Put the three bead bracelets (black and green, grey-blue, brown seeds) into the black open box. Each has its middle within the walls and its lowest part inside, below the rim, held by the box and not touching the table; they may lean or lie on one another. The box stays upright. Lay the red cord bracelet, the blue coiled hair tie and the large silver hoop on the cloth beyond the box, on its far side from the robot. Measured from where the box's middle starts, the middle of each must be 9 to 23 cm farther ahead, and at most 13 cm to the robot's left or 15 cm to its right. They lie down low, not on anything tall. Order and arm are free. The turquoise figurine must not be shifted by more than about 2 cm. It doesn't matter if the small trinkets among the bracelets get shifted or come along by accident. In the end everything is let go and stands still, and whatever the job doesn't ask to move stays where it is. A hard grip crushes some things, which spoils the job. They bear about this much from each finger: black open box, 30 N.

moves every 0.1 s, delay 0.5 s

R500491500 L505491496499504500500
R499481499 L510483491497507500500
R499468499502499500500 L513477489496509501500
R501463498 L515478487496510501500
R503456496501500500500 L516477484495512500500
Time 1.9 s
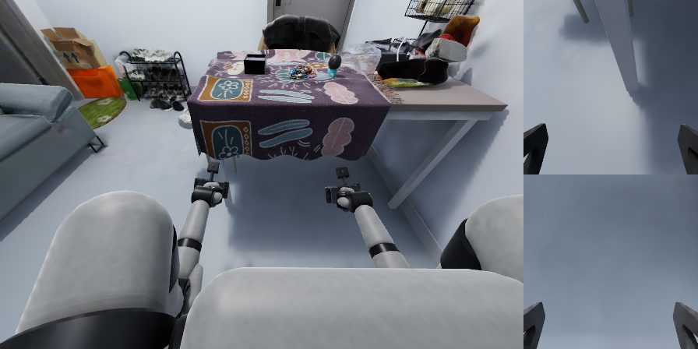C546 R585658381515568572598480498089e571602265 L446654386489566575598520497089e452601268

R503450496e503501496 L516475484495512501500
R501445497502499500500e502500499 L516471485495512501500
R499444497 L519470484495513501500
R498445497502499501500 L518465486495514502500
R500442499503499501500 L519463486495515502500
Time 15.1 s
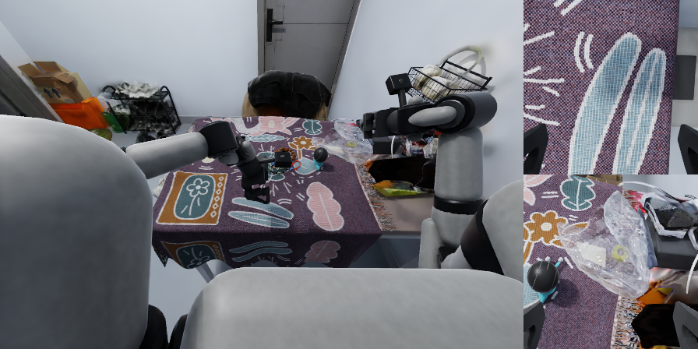C546 R586572372507557582599484503089e591589274 L504609337540591501504500400089e422545280

B519494500
B519494500
B519494500
B519495500
B519495500
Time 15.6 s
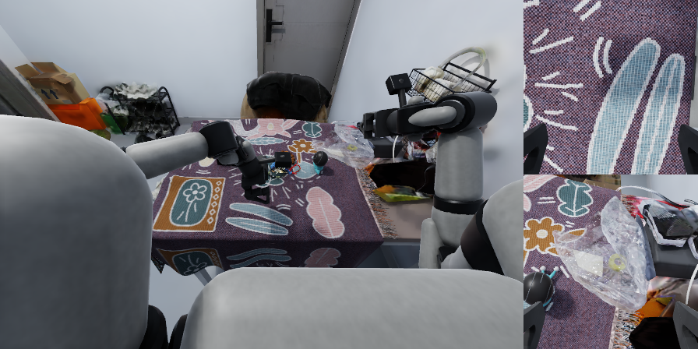C546 R588575374507557582599484502089e592592277 L506613340540591501504500400089e424548283

B519495500
B519495500
B519494500
B519494500
B519494500
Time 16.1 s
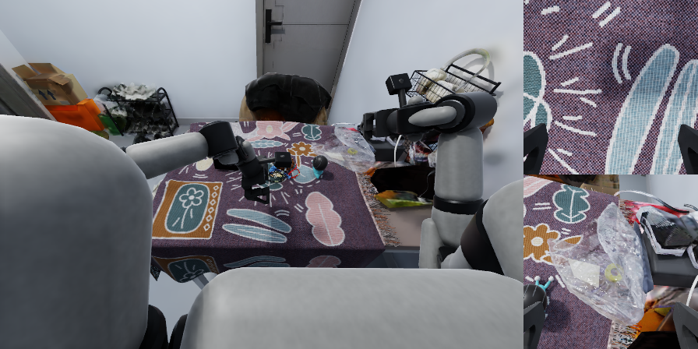C546 R585574374508557582599484501089e588591276 L502612341540591501502500400089e420547285

B519495500
B519495500
B519495500
B519494500
B519494500
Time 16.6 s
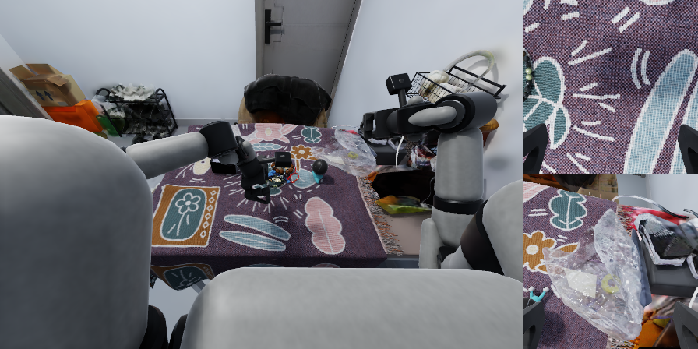C545 R585573375507557582599484502089e590589277 L503610341540591501504500400089e421546284

B519494500
B519495500
B519495500
B519495500
B519495500
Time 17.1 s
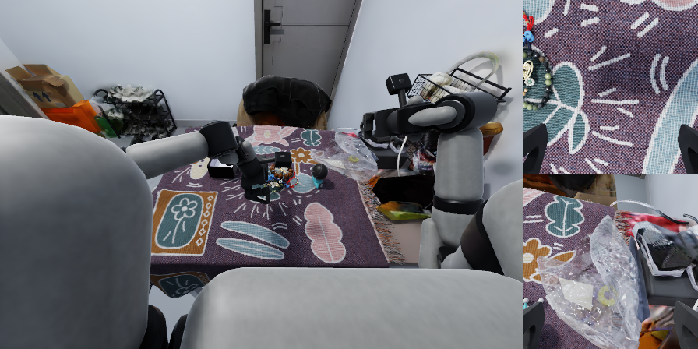C545 R580575377507557582599484502089e584592279 L498612343540591501503500400089e416548286

B519494500
B519494500
B519494500
B519494500
B519495500
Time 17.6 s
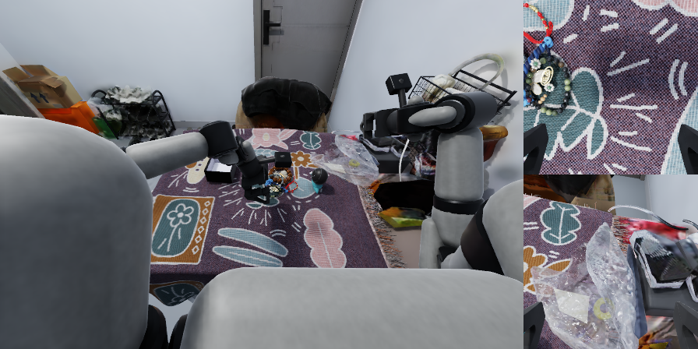C545 R585572374507557582599484503089e590589277 L503610340540591501504500400089e422545283

B519495500
B519495500
B519495500
B519494500
B519494500
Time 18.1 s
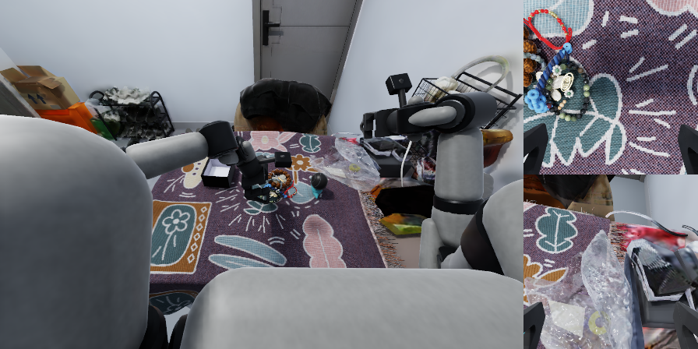C546 R583574377508557582599484501089e586591280 L501611344540591501502500400089e418547288

B519494500
B519494500
B519495500
B519495500
B519495500
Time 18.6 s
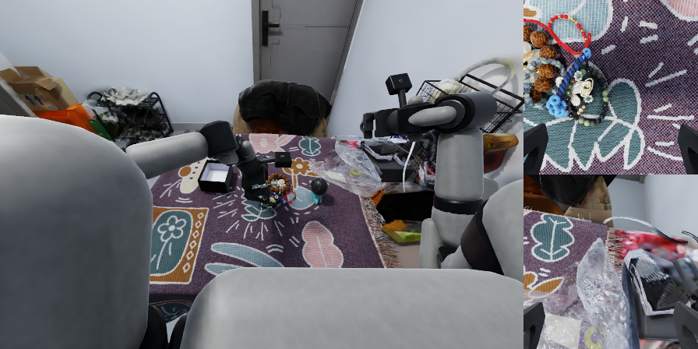C546 R585574373508557582599484502089e589591275 L503612339540591501503500400089e421547283

B519495500
B519494500
B519494500
B519494500
B519494500
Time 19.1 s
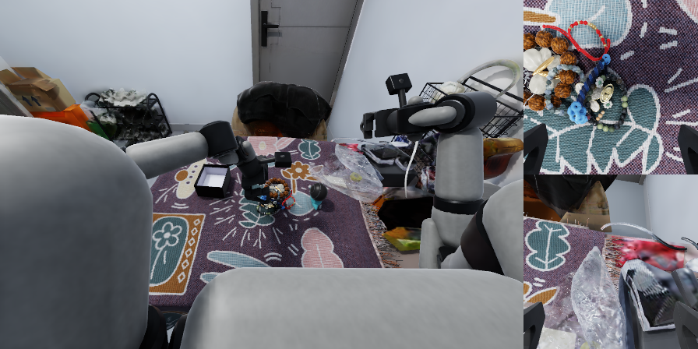C546 R584573373508557582599484501089e588589275 L502610340540591501502500400089e419546284

B519495500
B519495500
B519495500
B519495500
B514496500
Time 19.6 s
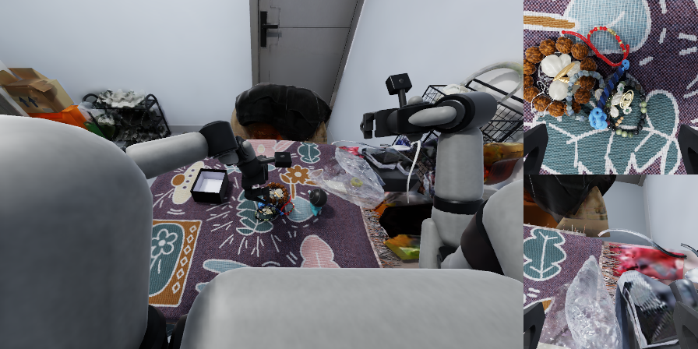C546 R586575373508557582599484501089e589592276 L504613340540591501502500400089e421548284

B510497500
B505498500
hold
hold
hold
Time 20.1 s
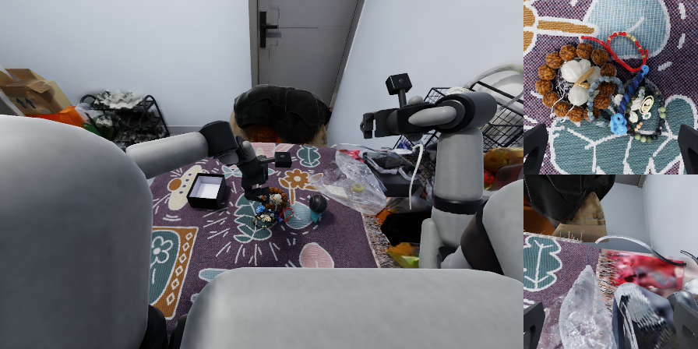C545 R585572371508557582599484501089e588589273 L503609338540591501502500400089e420545281

L498503494501501503460
L497507488501502506460
L497512479500503510460
L496512478502503513467
L498512476502503513483
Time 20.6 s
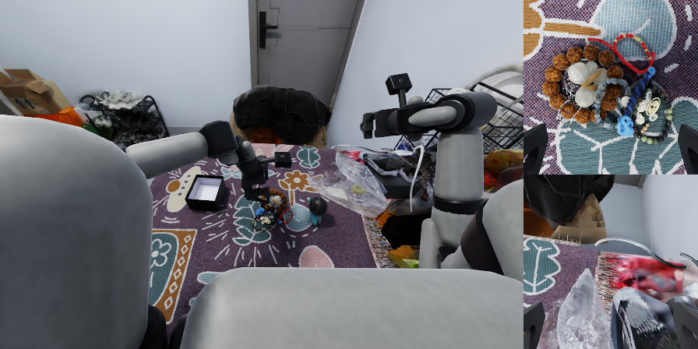C546 R582571372508557582599484502089e586588275 L500609339540591501503500400089e418544283

L499510479502503511495
L498508485502503509500
L500503493502502505500
L501503497502501503500e506494506
L501506496502501504500e507495506
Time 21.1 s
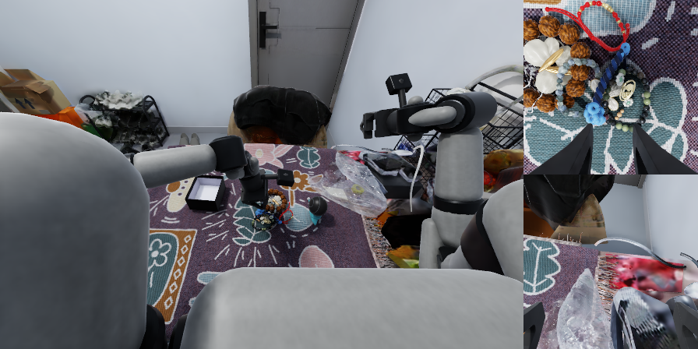C546 R582571372508557582599484502089e586588275 L497616329525597498500498400024e419543284

L501508494500501504500
L501507496
L500504499501500502500
L500504500
L501505500
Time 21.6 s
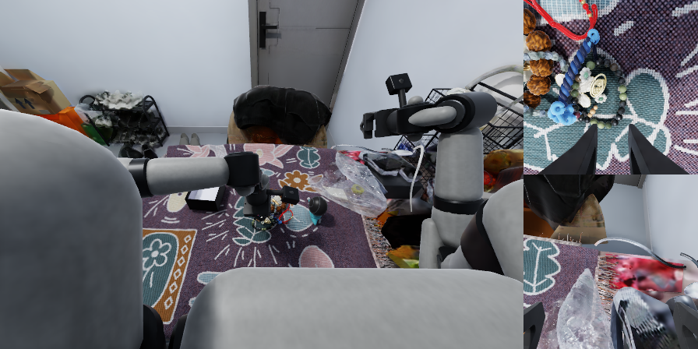C546 R582571372508557582599484502089e586588275 L496621323513599500496500400021e422542286

L501506501
L500508499
L501505500e502498502
L501502501e502495502
L502499500
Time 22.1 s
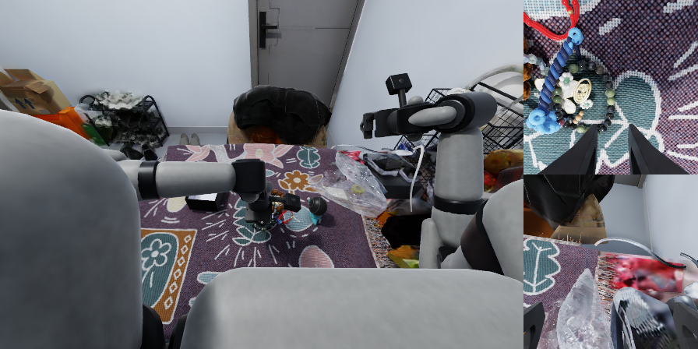C546 R582571372508557582599484502089e586588275 L497624320509600499496500400021e424543288

L502498501
L502499499
hold
hold
hold
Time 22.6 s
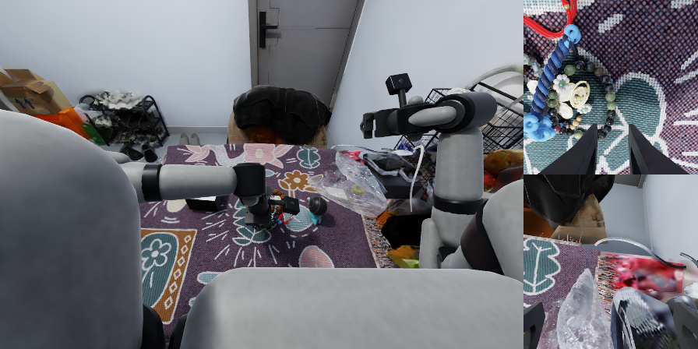C546 R582571372508557582599484502089e586588275 L496627320508600500496500400021e425544288

hold
L501506500
L503513500
L503516500
L503517498
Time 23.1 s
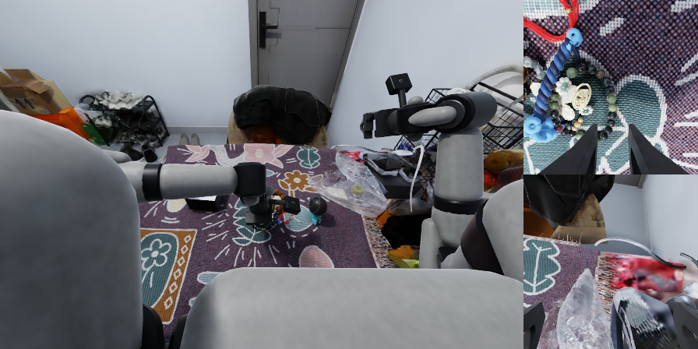C546 R582571372508557582599484502089e586588275 L497627320509600500496500400021e425544288

L502514500
L502513500
L502508500
L501505501
L500503501
L500503501
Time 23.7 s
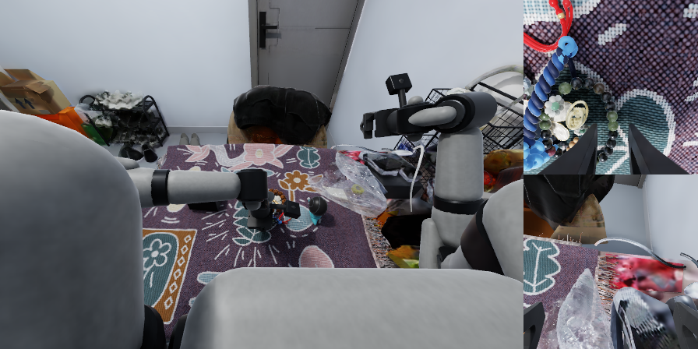C546 R582571372508557582599484502089e586588275 L497633321509600499496500400021e427547289

L500503501501501500494
L500503501501501500494
L500503500500500500490
L499501498500500500491
L498501498500500500493
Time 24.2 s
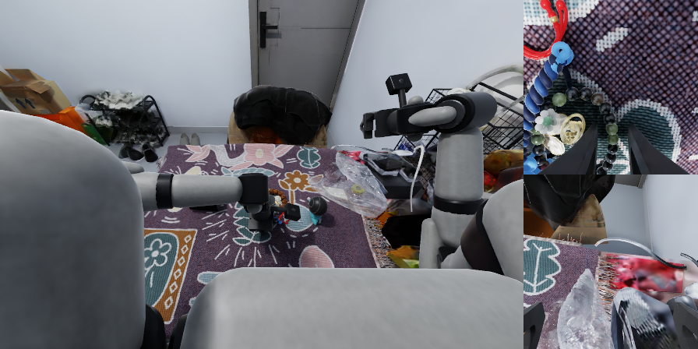C546 R582571372508557582599484502089e586588275 L498635320509600499496500400021e427549289

L499501498500500500495
L499501498500500500495
L499501498499500500495
L499496496499500500504
L499490493
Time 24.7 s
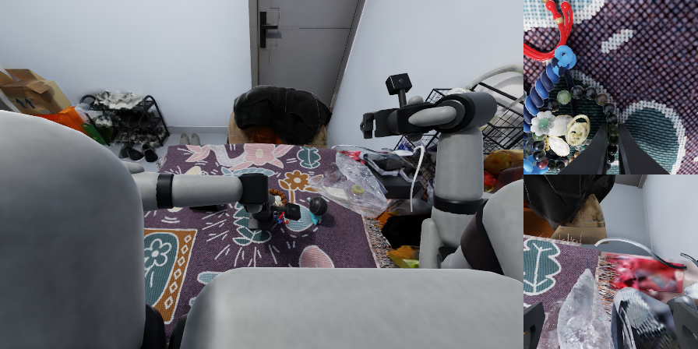C546 R582571372508557582599484502089e586588275 L498635321509600500496501400007e427549289

L499480494
L498473497
L498474500
L498479500
L498487501
L499494500
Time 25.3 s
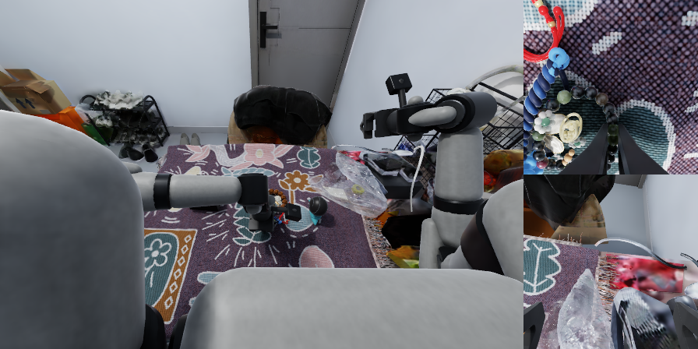C546 R582571372508557582599484502089e586588275 L498633319510600500495501400006e427548289

L499498499
L499498498
L499498499
L499498499
L500498500
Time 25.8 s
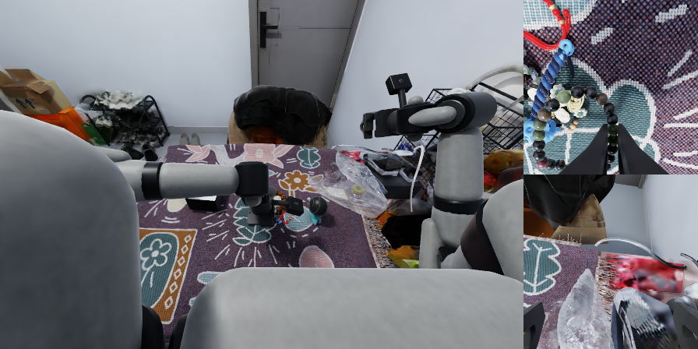C546 R582571372508557582599484502089e586588275 L498625319509600500495501400006e425543289

hold
hold
hold
L493496504
L485493509499499500500
L475490516499497500500
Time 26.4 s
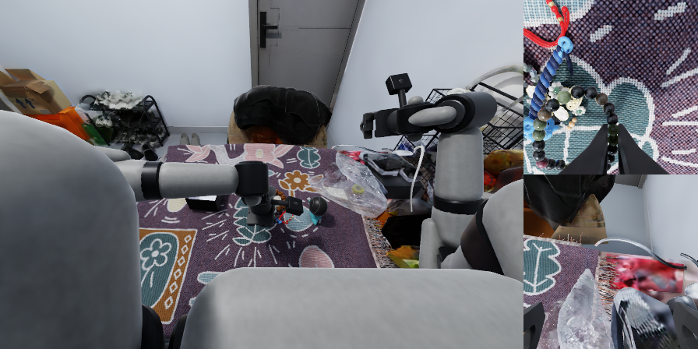C546 R582571372508557582599484502089e586588275 L498625318509600499495500400006e425542288

L470489518498497499500
L476494513499497500500
L476494514499497501500
L475492515497498499500
L467489521498497500500
L464491520498496500500
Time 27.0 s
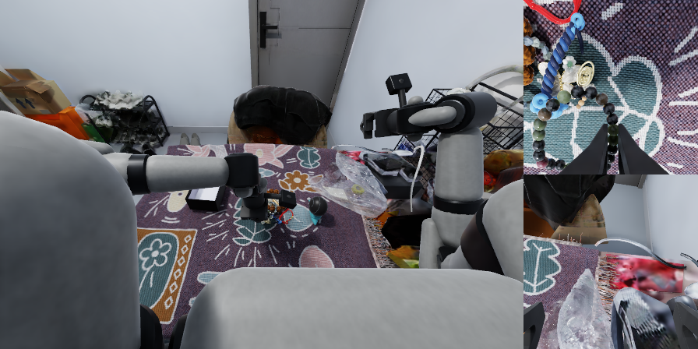C546 R582571372508557582599484502089e586588275 L492622322510599497496498400006e422538286

L468493518498497500500
L466494519498496500500
L479496512
L478497512499498500500
L474498515498499499500
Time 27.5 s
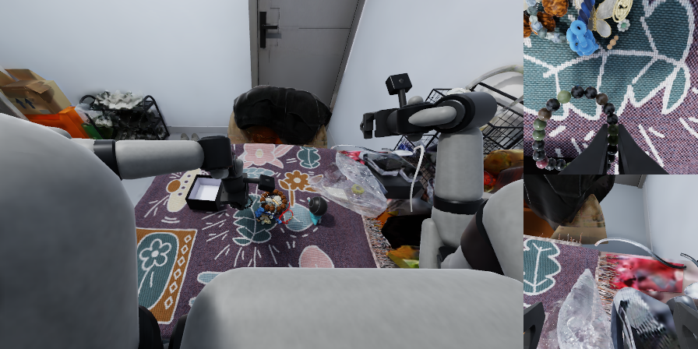C546 R582571372508557582599484502089e586588275 L479618330511599494501494400006e418531281

L466498521499498500500
L476500512
L478501511499499501500
L474502515498499500500
L467502519499498500500
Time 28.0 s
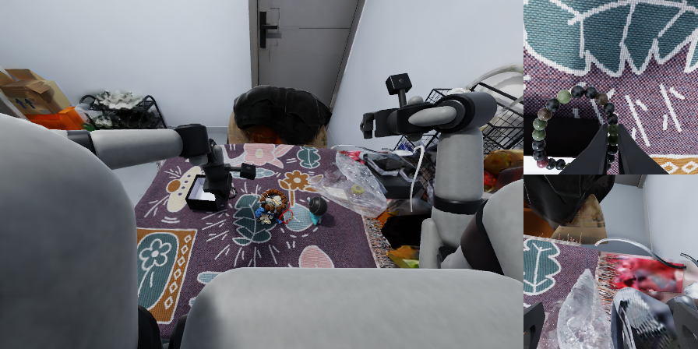C546 R582571372508557582599484502089e586588275 L467615337513599490505490401006e416527277

L476515512
L485525506499499501500
L491525503
L499521502
L499518502
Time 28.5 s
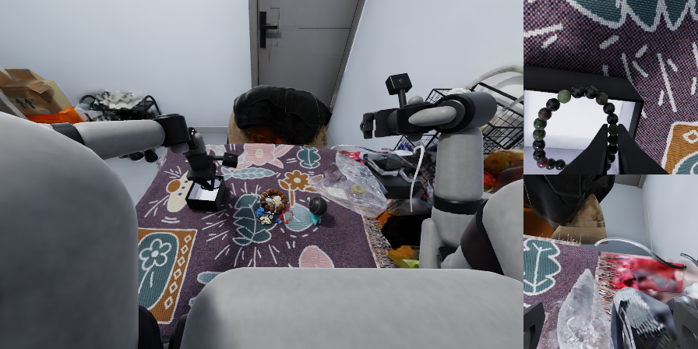C546 R582571372508557582599484502089e586588275 L454614346514598489508488401006e415527277

L499516502
L498514501
L498512502
L498508502
L499507502
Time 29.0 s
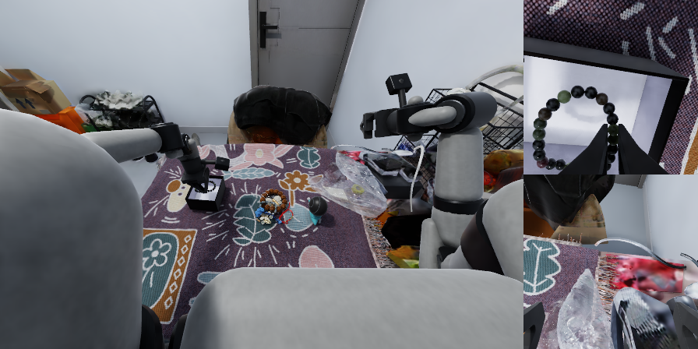C546 R582571372508557582599484502089e586588275 L448623348514598487510485402006e415532279

L498507503
L498510502
L498510502
L499507502501501500514
L499504503501501501510
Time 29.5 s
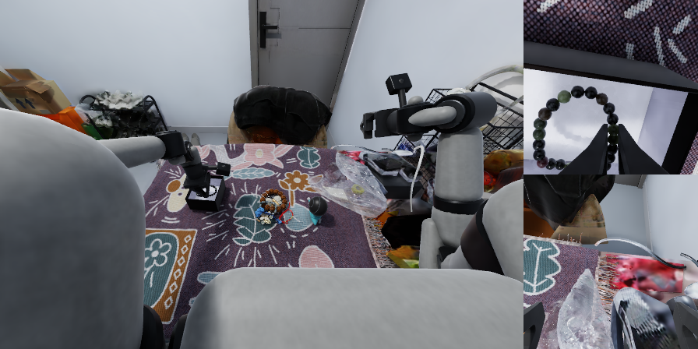C546 R582571372508557582599484502089e586588275 L448627348514598487510485402006e416535280

L498502503501501501506
L498501502
L497501501
L497501502
L498501501
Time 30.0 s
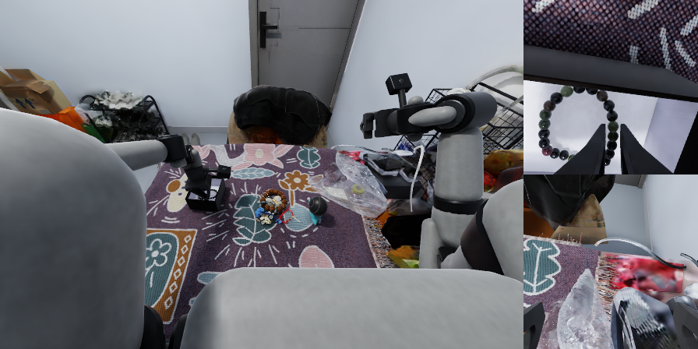C546 R582571372508557582599484502089e586588275 L448630348514598486510485402013e416536280

hold
hold
hold
hold
hold
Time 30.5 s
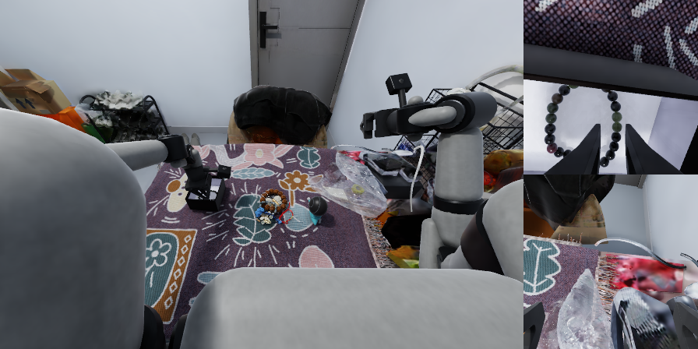C546 R582571372508557582599484502089e586588275 L448630348514598487509486401016e416536281

L500491500
L500481500
L501468499
L499459499
L513466495500504500506
L525476491501509499506
L522488490500508499500
L522496490500508499500
L528501489500511500500
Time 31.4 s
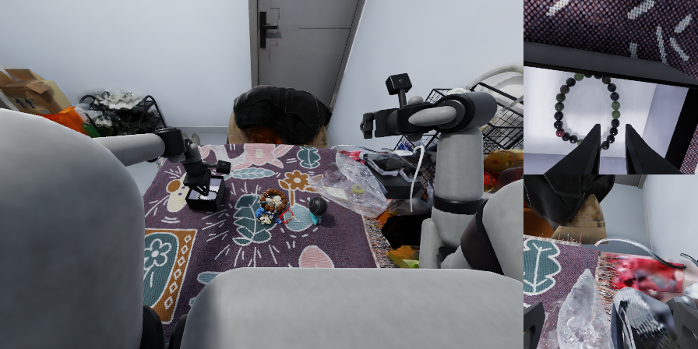C546 R582571372508557582599484502089e586588275 L448623349513598488508487401016e416533280

L533500489501513500500
L536499490502513499500
L535499490503513499500
L533499491503513499500
L534499491502513499500
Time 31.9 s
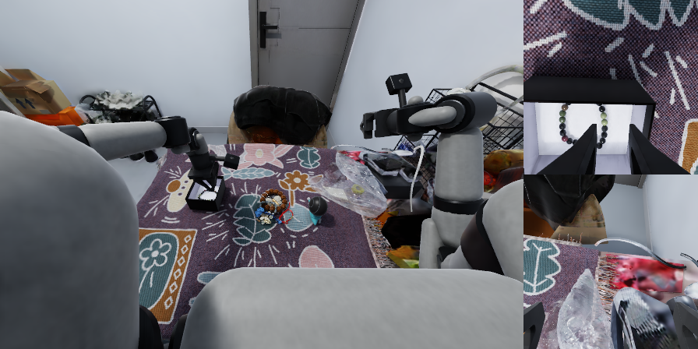C546 R582571372508557582599484502089e586588275 L457616346513599489496489401021e416528278

L534499492502513500500
L534500491502513500500
L534500490502513499500
L535499489502513499500
L534499489502512499500
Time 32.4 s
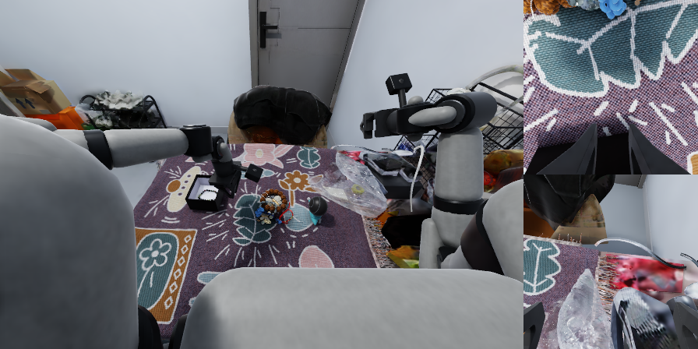C546 R582571372508557582599484502089e586588275 L474617341512599489474493404021e418530281

L532501490502513500500e510510510
L528502492502512500500e509510510
L525505488500510500500
L514502493500506500500
L508506494499503500500
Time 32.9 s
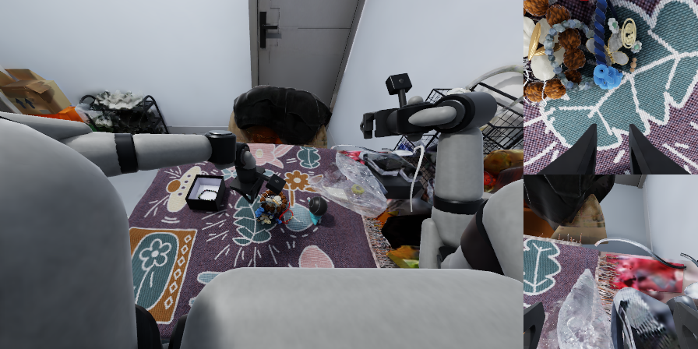C546 R582571372508557582599484502089e586588275 L491618336511599491453497412021e422533286

L505509496
L505512495499501501500
L505510495
L503507498500501500500
L501507499
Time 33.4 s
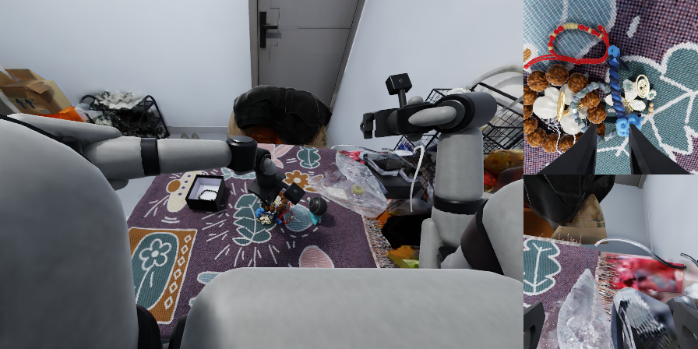C546 R582571372508557582599484502089e586588275 L503619334511599494440501420021e427536291

L500508499
L501508497
L501507498
L499504499
L499502499
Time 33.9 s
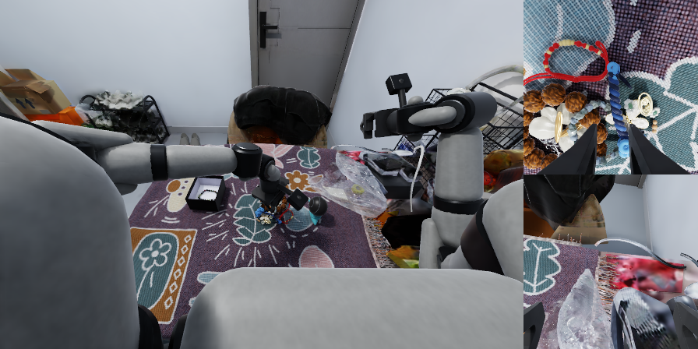C546 R582571372508557582599484502089e586588275 L505623332510599493438501422021e428539292

hold
hold
hold
hold
hold
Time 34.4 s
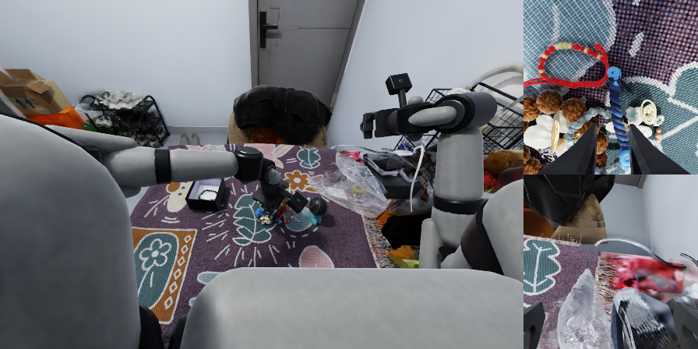C546 R582571372508557582599484502089e586588275 L505626332510599493438501422021e429541292

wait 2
L501506499500497500500
L503511498500494500500
L504516495499495500500
L504516496500497500500
L502514498
L502513498
L502508500
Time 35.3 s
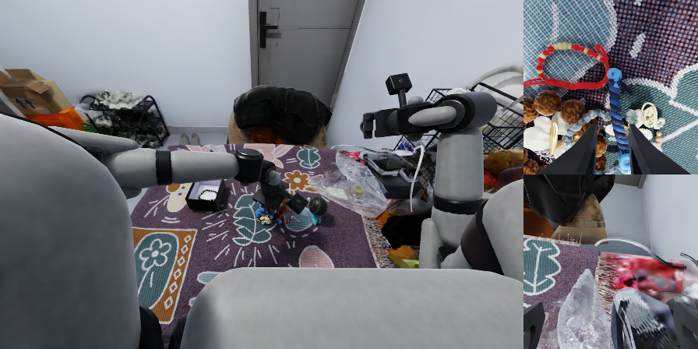C546 R582571372508557582599484502089e586588275 L505627332510599493440501420021e429542292

L502505499
hold
hold
L501501500500500500494
L501501500500500500494
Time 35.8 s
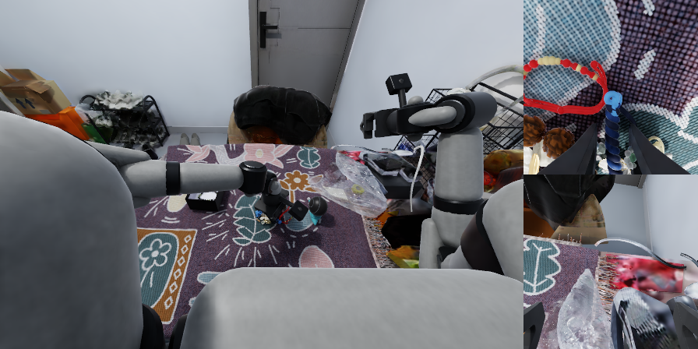C546 R582571372508557582599484502089e586588275 L507635330510599494443501418021e431547293

L501501500500500500488
L500501500500500500490
L500500500500500500492
L499500500500499500495
L499500499499499500495
L500500499499500500495
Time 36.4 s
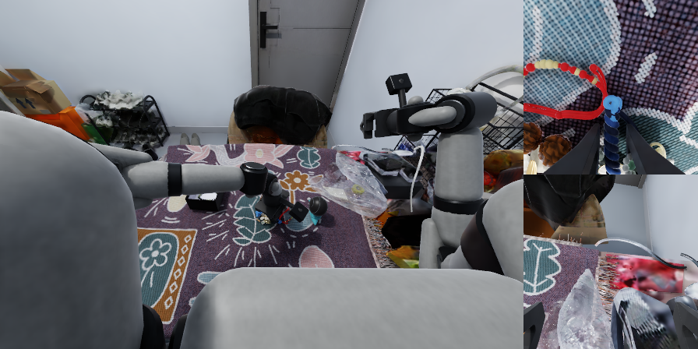C546 R582571372508557582599484502089e586588275 L507635330510599494443501418015e431547293

L499495499499500500504
L499489499
L500479499
L500470499
L498471500
L498475502
L498486500
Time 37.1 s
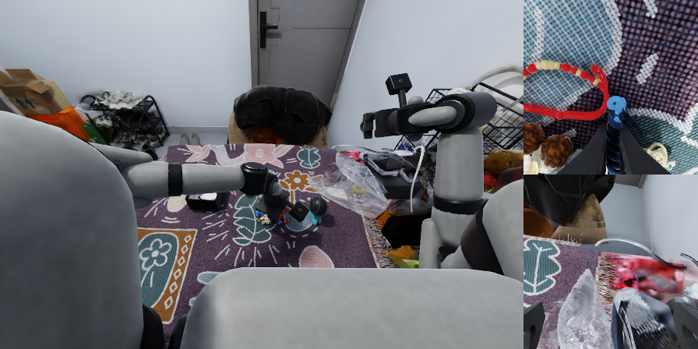C546 R582571372508557582599484502089e586588275 L507635330510599494443501418008e431547293

L499493499
L499496498
L499496498
L500496499
L500497500
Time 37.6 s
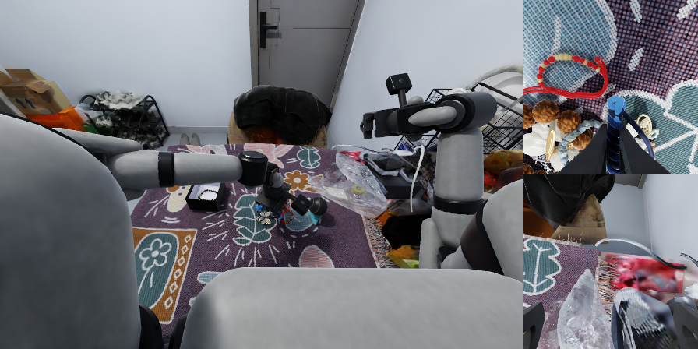C546 R582571372508557582599484502089e586588275 L507626330510599494442501418008e430542293

hold
hold
hold
L496497508501498500500
L492495516502496501500
